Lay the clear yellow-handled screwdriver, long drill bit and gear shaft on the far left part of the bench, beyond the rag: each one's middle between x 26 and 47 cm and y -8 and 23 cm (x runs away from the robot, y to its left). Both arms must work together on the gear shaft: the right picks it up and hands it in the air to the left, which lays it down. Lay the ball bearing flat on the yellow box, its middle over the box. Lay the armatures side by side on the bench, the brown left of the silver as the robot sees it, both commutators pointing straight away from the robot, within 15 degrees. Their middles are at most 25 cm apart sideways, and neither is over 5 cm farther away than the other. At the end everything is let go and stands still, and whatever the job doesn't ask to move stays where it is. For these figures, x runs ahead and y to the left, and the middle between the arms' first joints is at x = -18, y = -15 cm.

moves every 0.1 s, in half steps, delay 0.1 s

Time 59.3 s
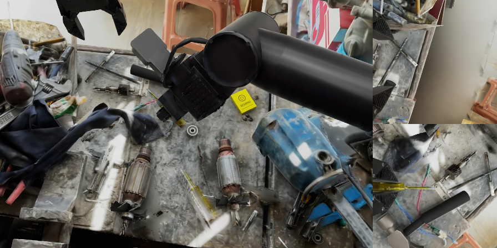C568 R483674330479595525574499567015e562588276 L447654367498600507599501515074e409579295

R490512519500506500490
R494514510
R495518507498502502490
R495520505e492522500
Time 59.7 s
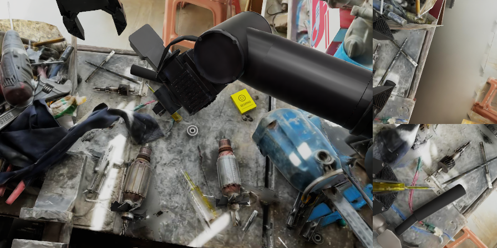C568 R482677333480595525576499565015e558590277 L447654367498600507599501515074e409579295

R497516505
R492514502498502500490
R495512503
R495512503
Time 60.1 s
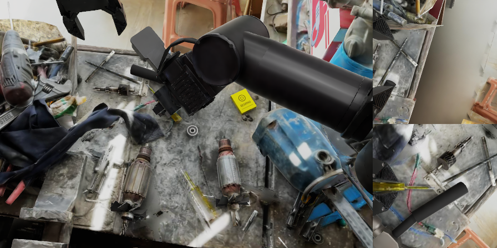C568 R482680334480595525577499564015e557592277 L447654367498600507599501515074e409579295

R497512503500502502490
R496506501500502502516
R498502498500500500516
R500500500500500500514
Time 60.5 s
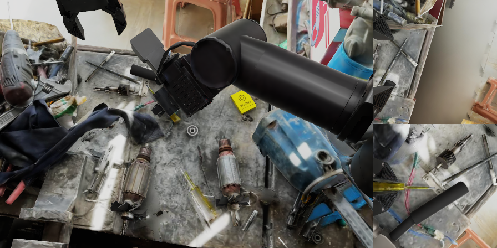C568 R482682334480595525577500564024e556593277 L447654367498600507599501515074e409579295

R500500500500500500506
hold
hold
hold
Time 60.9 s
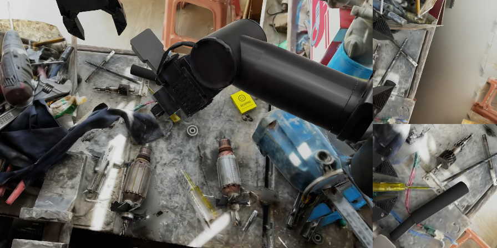C568 R482682334480595525577500564030e556593277 L447654367498600507599501515074e409579295

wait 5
R503476495498502498500
R507454492498504498500
R516444490495512497500
R528452479491516496500
R535462472489520494510
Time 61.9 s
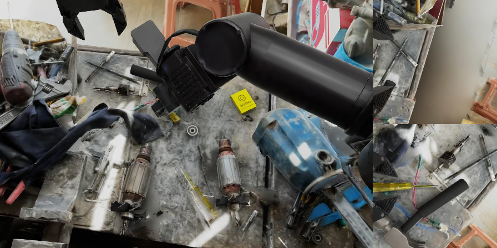C568 R485673330484596522582500557030e558590277 L447654367498600507599501515074e409579295

R538466469488522492510
R534474470488520492507
R531482475490516494500
R526488480492514493500
